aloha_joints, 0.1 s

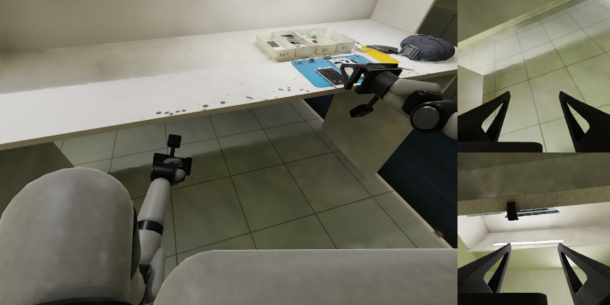R joints -27 73 -31 -107 -105 15 -1, 642 -306 65, 97 24 1, -24 97 9, 85. L joints 5 13 0 -98 0 40 0, 598 275 -290, 75 13 -64, -1 -98 -20, 89. Torso joints 398. Base. Camera 63 62 318, 69 0 -72, 0 -100 0
[0.091, 0.235, 0.003, -1.714, 0.000, 0.703, 0.004, 0.99, -0.474, 1.268, -0.533, -1.865, -1.828, 0.253, -0.022, 0.94, 0.398, 0.000, 0.000, 0.000]

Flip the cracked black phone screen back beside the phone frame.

[0.091, 0.235, 0.003, -1.714, 0.000, 0.703, 0.004, 0.99, -0.527, 1.271, -0.549, -1.865, -1.827, 0.105, -0.026, 0.95, 0.398, 0.000, 0.000, 0.000]
